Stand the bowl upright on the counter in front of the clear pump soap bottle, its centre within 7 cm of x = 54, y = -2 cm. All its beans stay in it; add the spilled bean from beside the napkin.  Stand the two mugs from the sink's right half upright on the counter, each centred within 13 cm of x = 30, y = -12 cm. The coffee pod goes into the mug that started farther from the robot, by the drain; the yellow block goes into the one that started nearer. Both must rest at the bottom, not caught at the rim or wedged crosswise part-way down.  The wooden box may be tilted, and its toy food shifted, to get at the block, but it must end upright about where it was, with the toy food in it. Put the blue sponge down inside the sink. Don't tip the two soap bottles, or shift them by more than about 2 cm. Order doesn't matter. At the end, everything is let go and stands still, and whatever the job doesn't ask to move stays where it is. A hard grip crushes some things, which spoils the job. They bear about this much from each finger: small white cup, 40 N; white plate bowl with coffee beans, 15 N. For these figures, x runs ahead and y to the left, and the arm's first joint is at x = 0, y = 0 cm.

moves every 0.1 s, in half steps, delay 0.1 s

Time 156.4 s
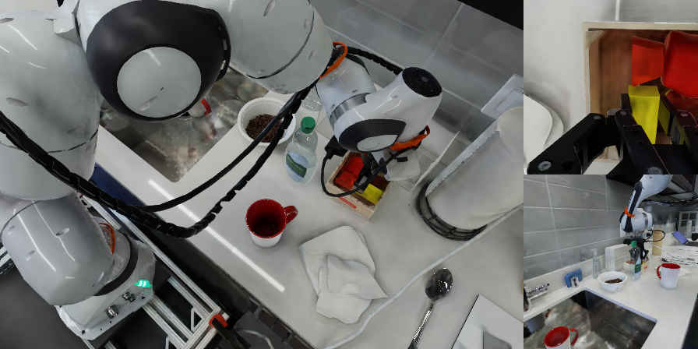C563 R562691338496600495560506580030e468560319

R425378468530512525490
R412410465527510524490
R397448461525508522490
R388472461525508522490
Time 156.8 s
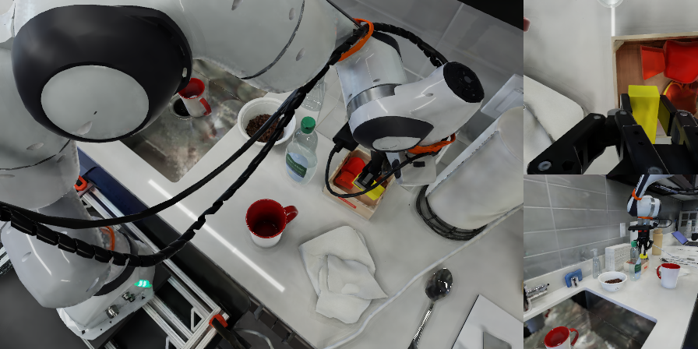C563 R556677333486599509566502575030e463553310

R381486459524508520490
R402488468519504516490
R407474463516502514490
R406462459516500512490
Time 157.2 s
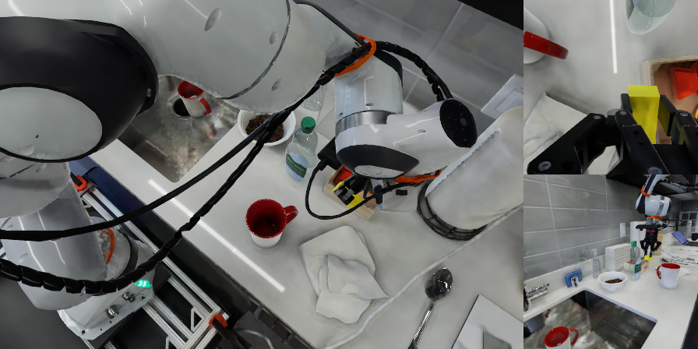C563 R544679327479596518569502573030e458549304

R402452450516502512490
R416454458515500510490
R420446455515500509490
R421438453513498509490
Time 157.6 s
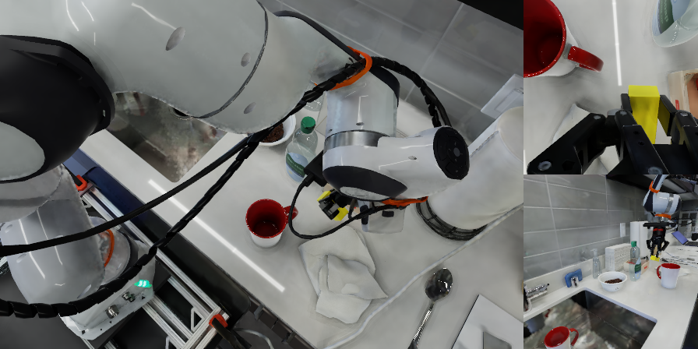C563 R535675320475594523570501572030e453546298

R417434445513498509490
R427442453508496508490
R420442455508496508490
R408442458509496510490
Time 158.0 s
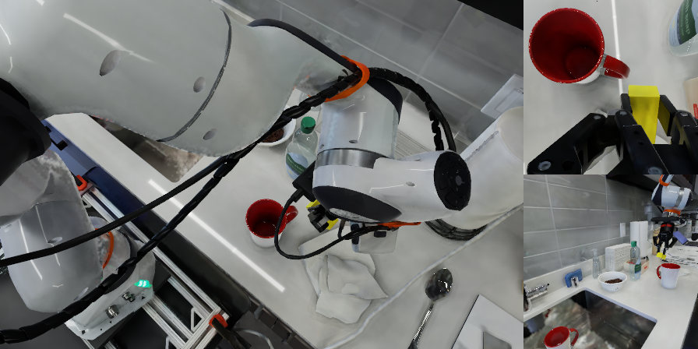C563 R528669314472592528570500571030e446543292

R397440457511496511490
R414450465508496508490
R422458479519496516490
R428466492528496526490
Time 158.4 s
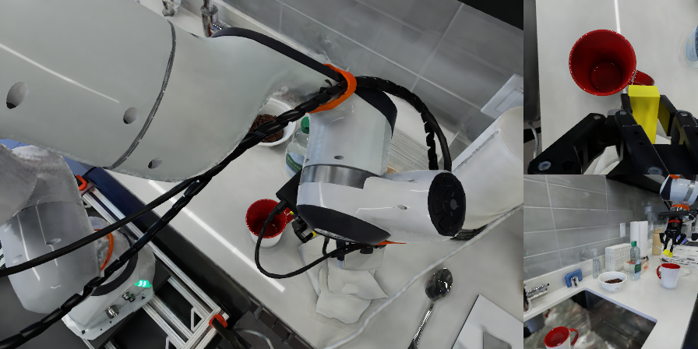C563 R519663309467589532570501571030e440541288

R430476502534496534490
R438482506539498539490
R449488510537496540490
R461494510535496538490
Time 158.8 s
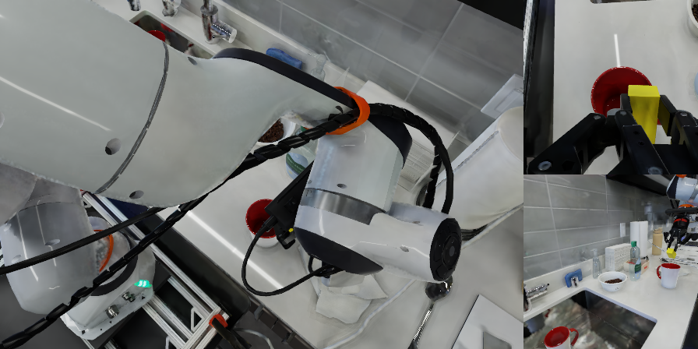C563 R508661310453575547570499571030e442542287

R472496510527496532490
R478496510522496527490
R482494509518496522490
R482490509518498520490
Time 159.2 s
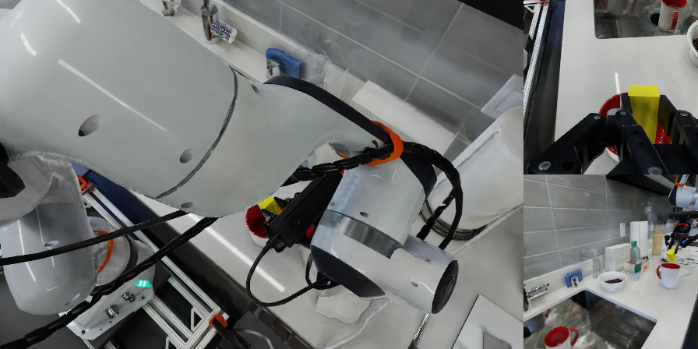C563 R504662312444562554569500572030e451544290

R483486507517498518490
R483486507517498518490
R485486504515498517490
R490486501509498512490
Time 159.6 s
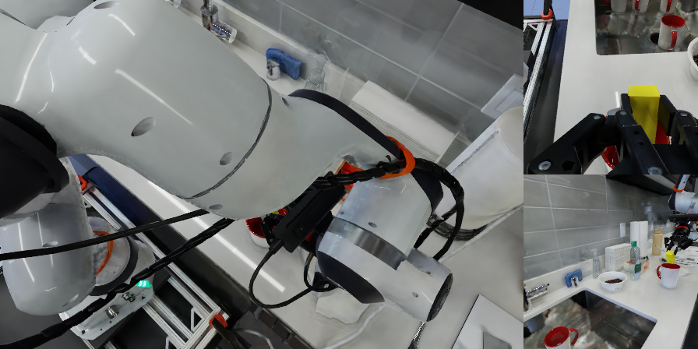C563 R502662314439554558569500572030e455546292

R494486500506498509490
R498484499505500505490
R498480499
R498480499
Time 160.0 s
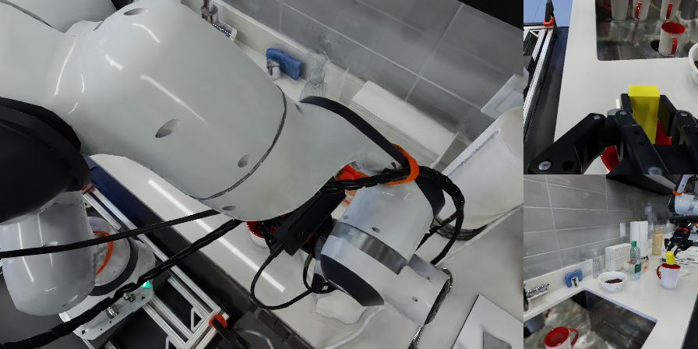C563 R501663314438552559569500572030e458547293

R497480497
R498484499
R499490498
R498494499
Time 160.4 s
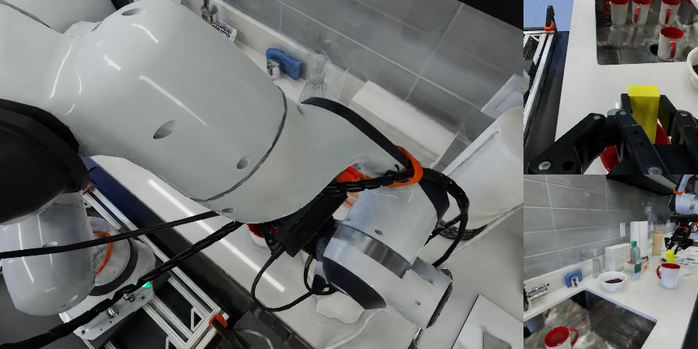C563 R501661314438550560569500572030e458547293

hold
hold
hold
hold
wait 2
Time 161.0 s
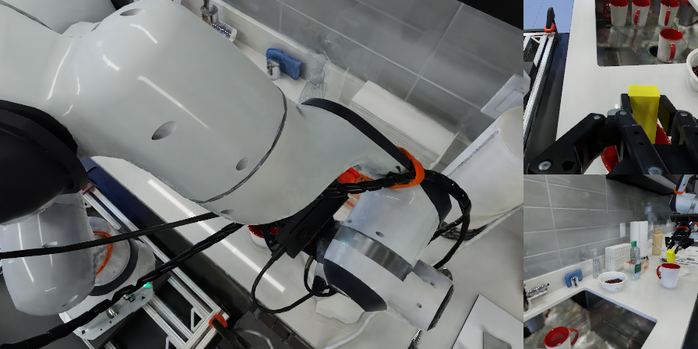C563 R501660314438550560569500572030e458547293

hold
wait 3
R502520499
R506540500
R508558500
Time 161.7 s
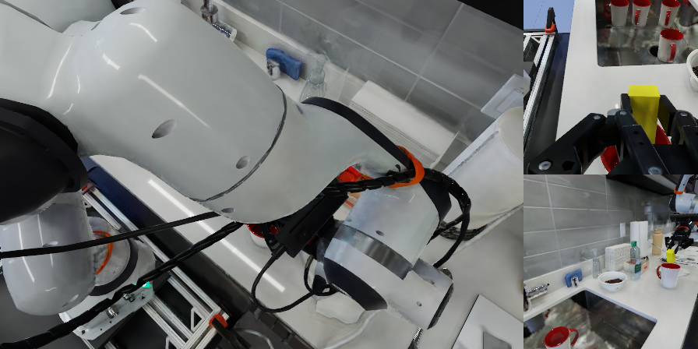C563 R501661314437550560569500572030e459548293

R511572501
R509572502
R509566502
R509558504
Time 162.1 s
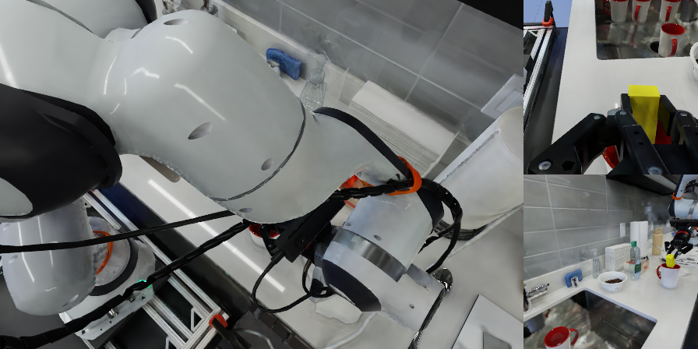C563 R501669314437549560569500572030e463550295

R511550503
R513540503
R511534501
R508532500
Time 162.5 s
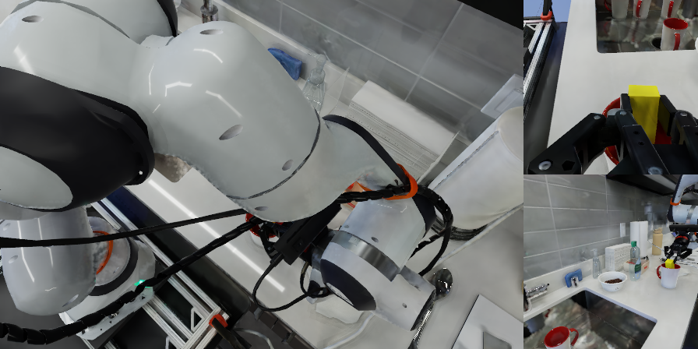C563 R501673314437549560569500572030e466552297

R508528500
R506526500
R502526499
R504526501
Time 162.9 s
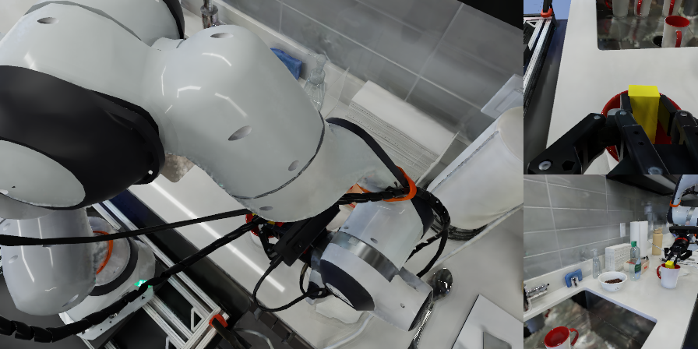C563 R500675313437549560569500572029e467553297

R504526501
R504522501
R504520501
R505518503
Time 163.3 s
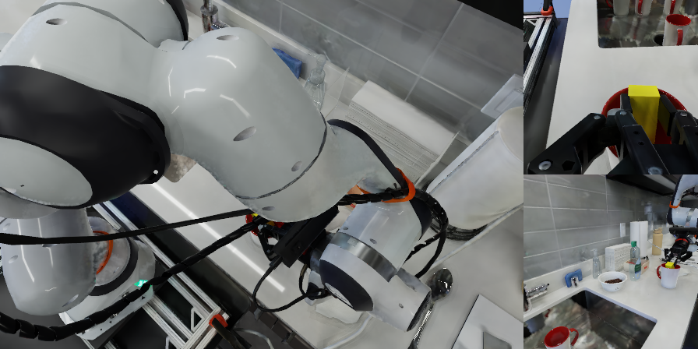C563 R500676313437549560569500573030e468554297

R505516503
R505516503
R504514501
R502510499
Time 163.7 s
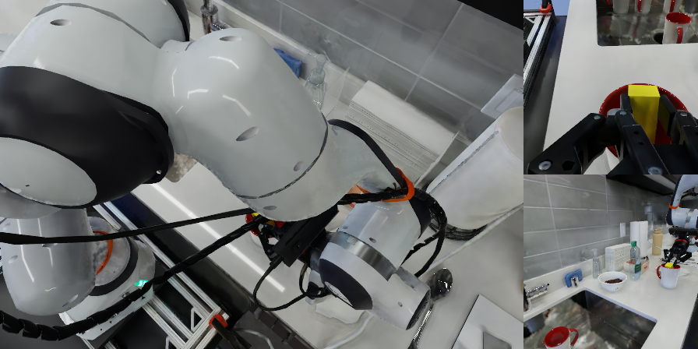C563 R501678314437550560569500573030e469554298

R501504498
hold
hold
hold
